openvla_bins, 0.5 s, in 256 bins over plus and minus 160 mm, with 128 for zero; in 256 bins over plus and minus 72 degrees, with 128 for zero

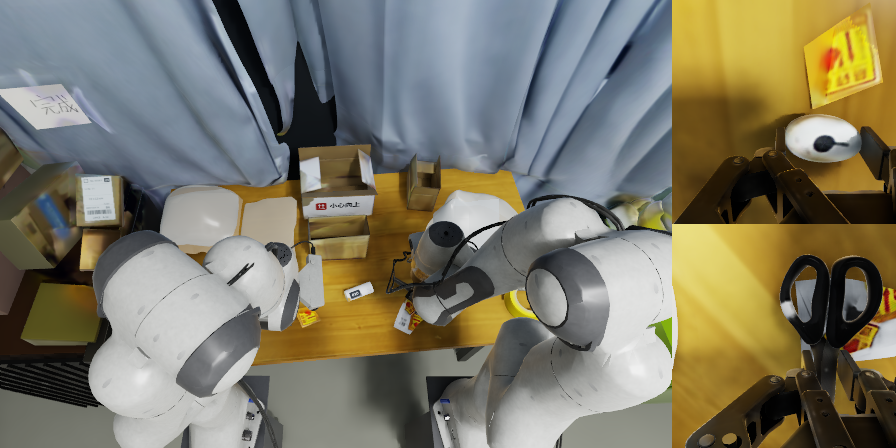R 229 190 1142, 0 50 87, -59 70 -40, 24. L -136 240 1135, -3 51 86, 7 86 -51, 58. Camera 1127, 0 -51 -86

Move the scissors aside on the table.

118 51 177 128 155 174 0 35 93 151 128 124 122 54
